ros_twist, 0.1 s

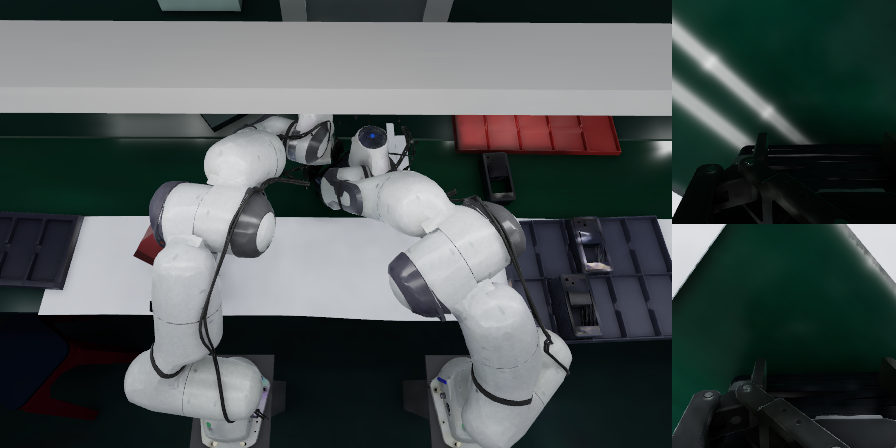R 557 -22 26, 7 6 -100, -69 72 -1, 85. L 625 73 27, -7 -6 -100, 70 -71 0, 86. Camera 2 39 1184, 36 0 -93, 1 -100 0

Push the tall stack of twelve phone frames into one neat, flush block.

right_twist: {linear: {x: -0.006, y: 0.000, z: -0.001}, angular: {x: 0.00, y: 0.00, z: 0.00}}
right_gripper: {position: 0.085}
left_twist: {linear: {x: -0.004, y: -0.001, z: -0.002}, angular: {x: 0.00, y: 0.00, z: 0.00}}
left_gripper: {position: 0.085}
